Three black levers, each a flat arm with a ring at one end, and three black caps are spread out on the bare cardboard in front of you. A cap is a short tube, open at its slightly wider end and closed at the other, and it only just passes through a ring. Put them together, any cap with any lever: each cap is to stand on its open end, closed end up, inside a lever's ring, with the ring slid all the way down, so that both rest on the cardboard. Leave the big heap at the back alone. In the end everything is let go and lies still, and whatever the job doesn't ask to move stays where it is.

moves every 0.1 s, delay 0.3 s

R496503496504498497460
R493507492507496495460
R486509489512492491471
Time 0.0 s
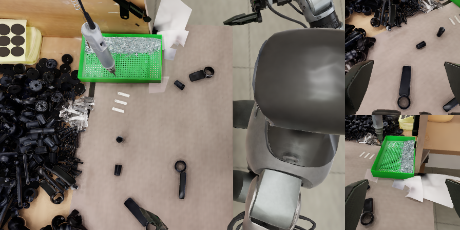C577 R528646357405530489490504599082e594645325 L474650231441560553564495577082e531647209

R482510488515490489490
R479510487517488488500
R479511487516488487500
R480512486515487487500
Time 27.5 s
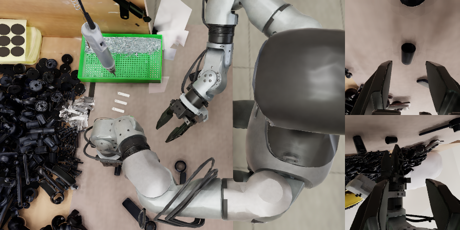C577 R491666280435546439554471421038e527621347 L460686262498595468600499492038e490624251

L500509498
L500508498
L501508498
L501508498
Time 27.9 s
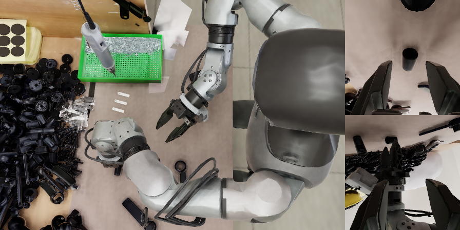C577 R491666280435546439554471421038e527621347 L460689261498595468600499492038e491626251

L501506499
L501505499
L501503499
L501503499499500499461
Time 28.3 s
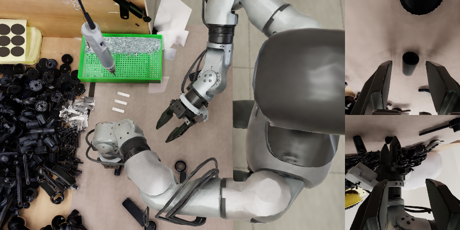C577 R491666280435546439554471421038e527621347 L460691261498595468600499492038e491628251

L501503499499500499461
L501502499499500499476
L501502498499500500484
L501502498500500500484
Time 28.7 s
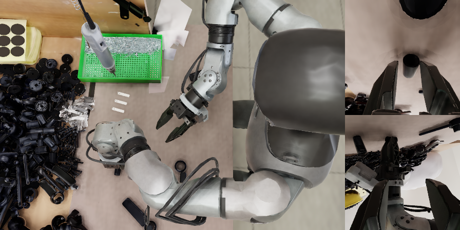C577 R491666280435546439554471421038e527621347 L460691261498595468600500492017e491628252

L502502498500500499484
L502501499
L502502499
hold
hold
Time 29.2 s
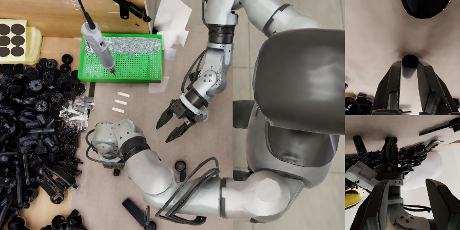C577 R491666280435546439554471421038e527621347 L460691261497595468600500491017e491628252

L501501499
L501501500
L502501500
L501501500
L502493499
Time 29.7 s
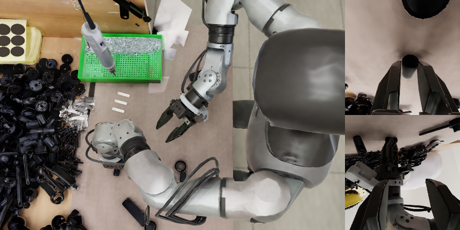C577 R491666280435546439554471421038e527621347 L460691261498595468600499492017e491628252

L501483499
R501501501500502498500 L507478506503495496490
R502503501500504496500 L512477513507490494490
R503504501500505494500 L518480515509485490490
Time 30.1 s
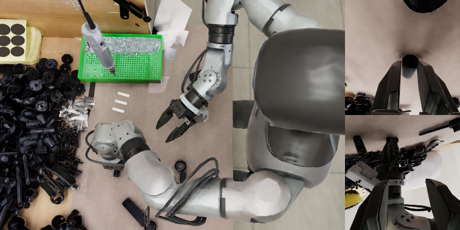C577 R491666280435546439554471421038e527621347 L461690260499594467600498492017e491627251

R503504500500506493500 L520480517511483489490
R504504500500506493500 L520483517511483489490
R504504499501506493500 L519486517512483489490
R504504499501506493500 L518489517512483489490
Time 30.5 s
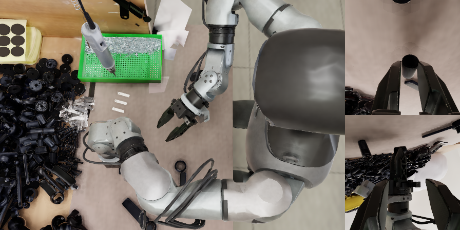C577 R492667281435551444547469417038e527621347 L466684263514596475599487506017e490623250

R504503499500506493500 L517490517512483489490
R503502500500506494500 L516493515511482488490e499495499
R502502499500506494500 L514495515511482488490e499496498
R502502498500506494500 L512496514511483488490
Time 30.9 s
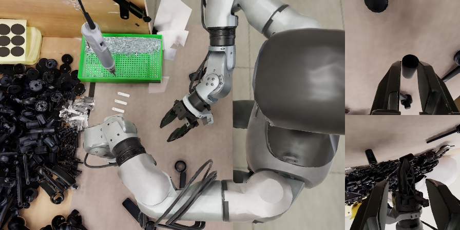C577 R493669281435557449538467414038e526622346 L473681268530595491593472523017e490622249

R502502499500506493500 L511497513511483489490
R502502499500506493500 L510497513512482489490
R501501499500506494500 L509497514512482489490
R501501498500506494500 L507497513512483489490
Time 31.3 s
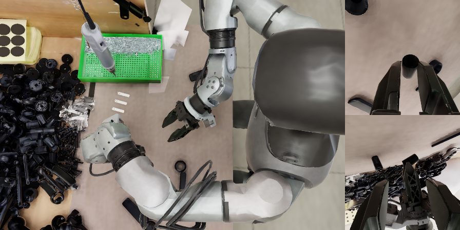C577 R494670282436562455529465411038e525622344 L479681271545589509581456538017e490623248

R500500499500507494500 L506496513512483489490
R500500499500507494500 L505495512512483488490
R500500499500507494500 L504495513512482488490
R500500498499506494500 L503495512512482489490
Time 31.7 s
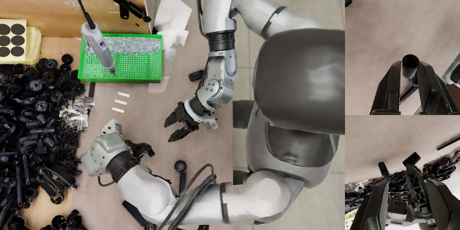C577 R494671282438567460521465409038e524623343 L482682274552581526567442546017e491626246

R499500498499506494500 L503495512513483489490e501503493
R499500498500506494500 L502494511512483489490e502503492
R499500499500507494500 L502495510512483488490
R498499499500507494500 L502495509512483488490
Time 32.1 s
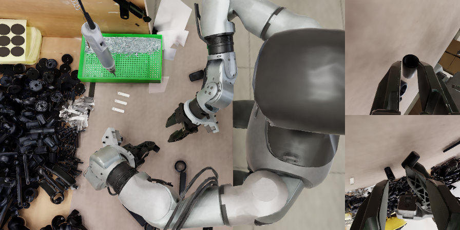C577 R495672282441573465509464407038e523623341 L485682277556567550543426551017e492630243

R498499499500507495500 L500493510512482489490
R499500499500507495500 L500492510512482489490
R499500499500507494500 L500492510512482489490
R498499500500505496500 L498492508509489493490
